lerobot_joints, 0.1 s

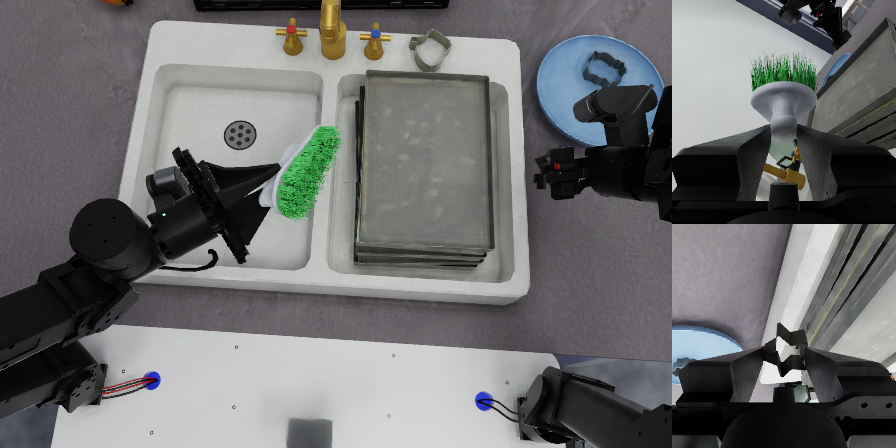R joints -15 75 58 -49 -23 -20, 307 -303 136, 42 31 -85, -27 94 20, 41. L joints -39 59 16 47 17 -117, 232 52 214, 55 -83 4, -36 -28 -89, 23. Camera -14 -32 816, 31 2 -95, 7 -100 1
{"right_j1.pos": -15.1, "right_j2.pos": 74.6, "right_j3.pos": 58.3, "right_j4.pos": -48.9, "right_j5.pos": -22.7, "right_j6.pos": -20.2, "right_grip.pos": 46, "left_j1.pos": -38.9, "left_j2.pos": 59.1, "left_j3.pos": 15.7, "left_j4.pos": 46.7, "left_j5.pos": 17.1, "left_j6.pos": -117.0, "left_grip.pos": 26}

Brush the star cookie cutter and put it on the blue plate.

{"right_j1.pos": -10.4, "right_j2.pos": 68.5, "right_j3.pos": 58.8, "right_j4.pos": -49.0, "right_j5.pos": -34.0, "right_j6.pos": -20.6, "right_grip.pos": 0, "left_j1.pos": -38.9, "left_j2.pos": 59.1, "left_j3.pos": 15.7, "left_j4.pos": 46.7, "left_j5.pos": 17.1, "left_j6.pos": -117.0, "left_grip.pos": 0}
